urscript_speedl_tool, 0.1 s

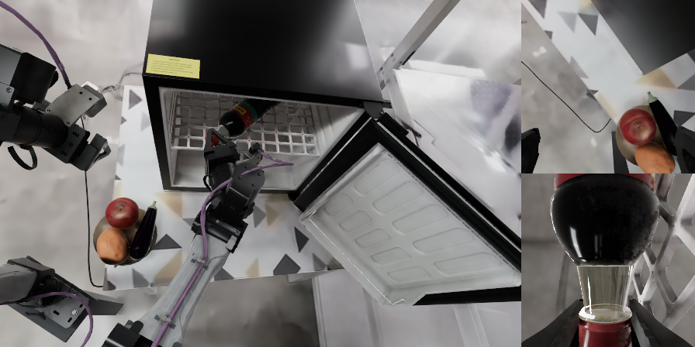R 18 565 354, -32 14 94, 10 99 -12, 30. L -230 560 316, 25 88 41, 86 -1 -51, 90. Camera 871, 20 88 44, 98 -22 0

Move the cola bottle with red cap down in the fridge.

speedl(in_tool([0.001, -0.042, -0.007, 0.12, -0.04, 0.05]), a=5) # right
rq_move(255) # right
speedl(in_tool([0.000, 0.000, 0.000, 0.00, 0.00, 0.00]), a=5) # left
rq_move(0) # left
